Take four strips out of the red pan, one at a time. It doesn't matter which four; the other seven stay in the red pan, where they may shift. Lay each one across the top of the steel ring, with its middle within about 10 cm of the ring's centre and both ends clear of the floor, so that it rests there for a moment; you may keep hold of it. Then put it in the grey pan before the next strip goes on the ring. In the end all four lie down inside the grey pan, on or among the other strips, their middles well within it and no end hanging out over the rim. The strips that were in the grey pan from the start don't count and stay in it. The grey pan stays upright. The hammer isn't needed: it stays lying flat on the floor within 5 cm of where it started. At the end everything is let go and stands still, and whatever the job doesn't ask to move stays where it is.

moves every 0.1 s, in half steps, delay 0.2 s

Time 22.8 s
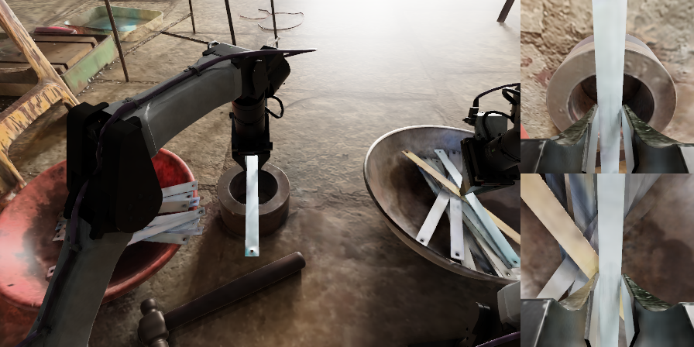C546 R607628354496590543600505499021 L491617369495594534600504503023

R503500511510498498490
R503502511510498498517
R503504511510498498517
R503504511510498498514
R496506504
R493490496
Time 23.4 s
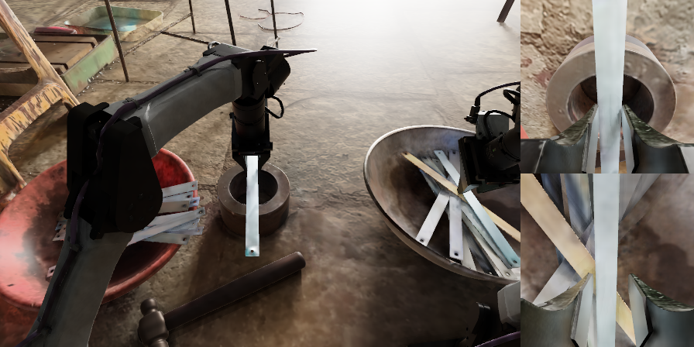C546 R608628356497589546600504499037 L491617369495594534600504503023

R490472491
R482450487501498501505
R475428483501498501505
R466400478501500501507 L501514499
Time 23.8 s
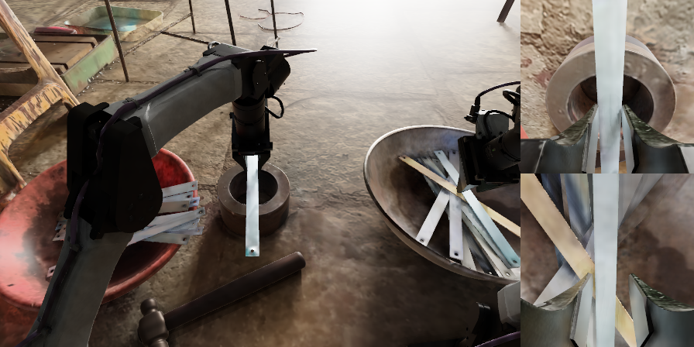C546 R608628356497588547600504499037 L491617369495594534600504503023

R458378481 L503530497
R432390480 L502540494
R413412474501502501500 L501534493
R399436466499502504500 L504518498
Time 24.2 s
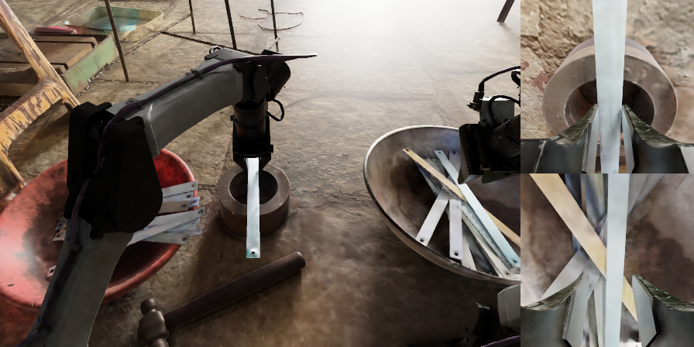C546 R604618355496588548600504501044 L491621369495594533600505503023

R399446466499506504500 L506512500505500497490
R399454472500508503500 L507512501505500497517
R399462475501510501500 L507514501504500498517
R400468478503512500500 L506514500503500500515
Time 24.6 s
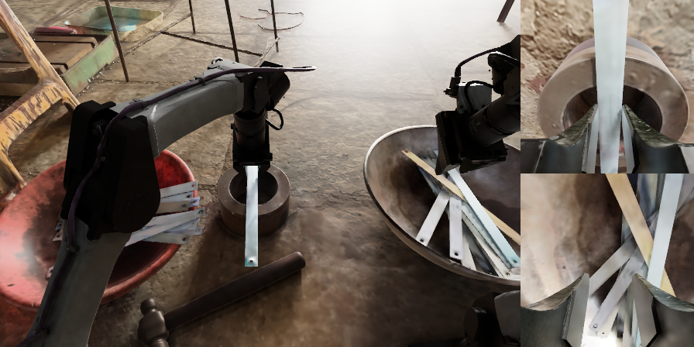C546 R585610353490587547599507507044 L490624369495594533600505503024

R404472479503514500500 L503508497
R407472479504514501500 L497482492
R410472481504516501500 L489456488
R411470482507516501500 L467416474499498501505
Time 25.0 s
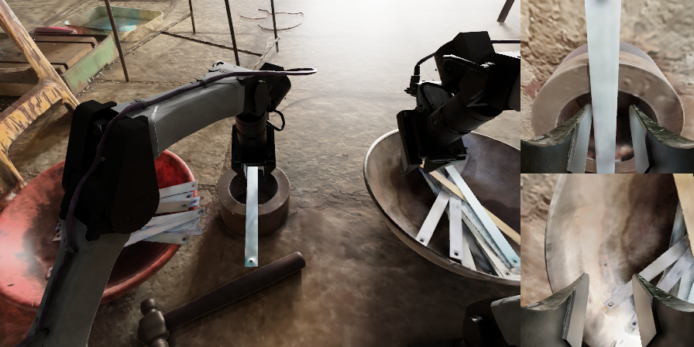C546 R568609352488588547599508510044 L492625370496594535600504502039

R409468488507516501500 L447380461499500501505
R409468494507514501500 L413390438503524505500
R409472497507514501500 L395394428512548505500
R410476495506514500500 L368422417519568506500
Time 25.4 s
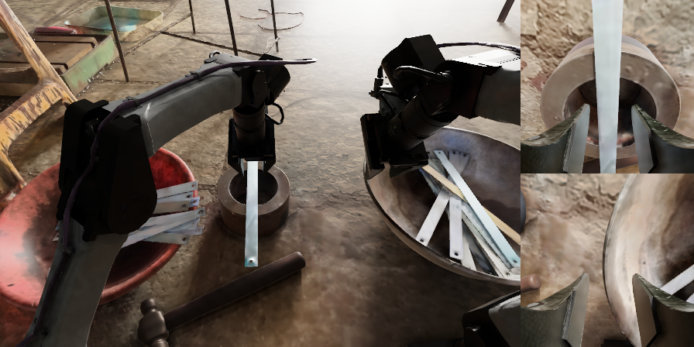C546 R551608349486587547599509512044 L490619368496594534600504501044

R410476495506514500500 L368446425526578501500
R409474497507514501500 L370470430527586500500
R409474497507514501500 L379476435528590498500
R412476497507514501500 L382476437531594498500
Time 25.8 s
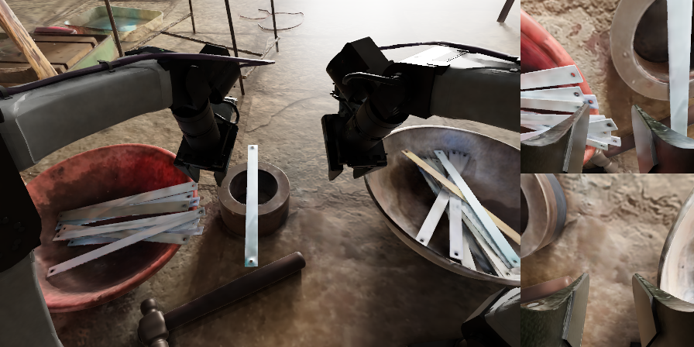C546 R530607348485586548599510513044 L463610350501592538595511471044

R411478498507514501500 L386476433531596498500
R412482497507512501500 L385478427530598500500
R413486495506512500500 L386482423528602501500
R425490494506512500500 L404496425527604503500
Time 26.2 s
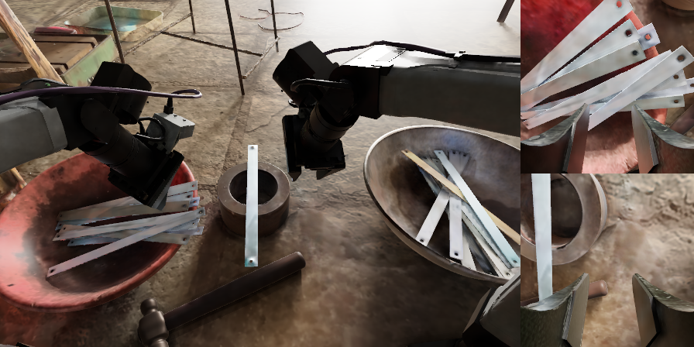C546 R513607348483586549598512513044 L440608338516588544579516440044

R433494497504512498500 L422510420523606504500
R450498496505512497500 L444534421513584501500
R456498498505512497500 L455550425508562497500
R469496496505510497500 L478552440507544493500
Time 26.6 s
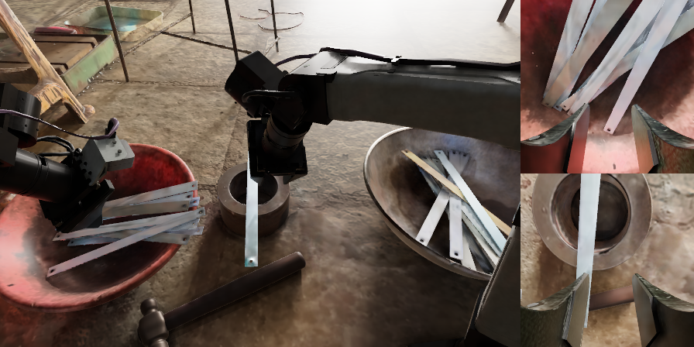C546 R500608347482585549598513513044 L421607330527585545555525421044

R473494500505510497500 L492546455507532493500
R489490501505510497500 L514526472506524490500
R499486501505508497500 L522512482506518490500
R508484500505508494500 L525502487505512488500
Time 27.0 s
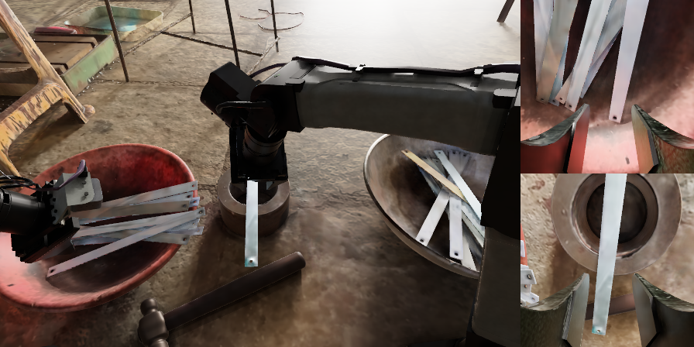C546 R492611346483585549598513511044 L411615323533585542541527413044

R510482501507506495500 L523502486502508489500
R510482501507506495500 L523504486502506489500
R508482500505506497500 L523504486499506489500
R506482500505506497500 L520502486501504490500
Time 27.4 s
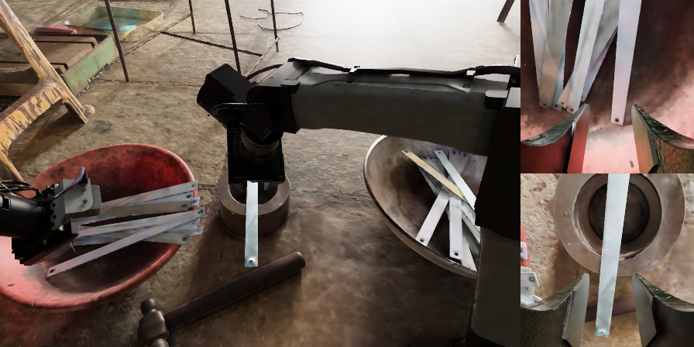C546 R492611346484585550599513510044 L412616323535584542537529412044

R504484501 L515498489501502493500
R504490501 L509498490
R506496500 L505498494
L503500497
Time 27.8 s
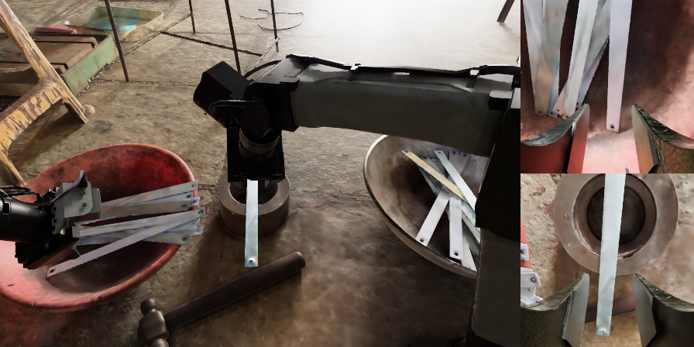C546 R492609346486584552599511508044 L414616322539582541536528411044

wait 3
R495518512496502499500 L503516503490502496500
R492538525494504495500 L508530509483506493500
R487560539491506492500 L512548513472510489500
R486580546488508489500 L514552520470512489500
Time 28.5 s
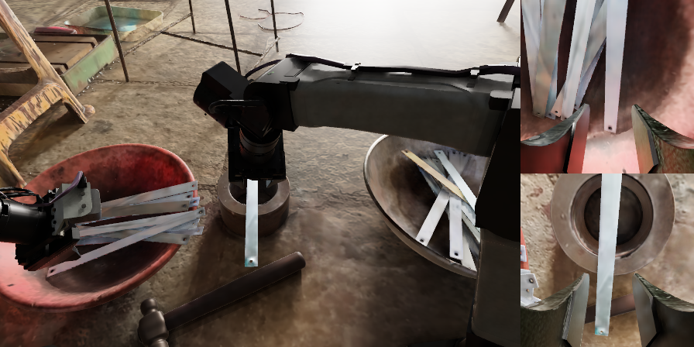C546 R492609347487584552599511508044 L415617321540582540537526411044

R497578543490508491500 L513538525478512491500
R501562535491508492500 L511524526486512495500
R500546527494506495500 L511520523489512498500
R495540527494504498500 L514522523489514498500
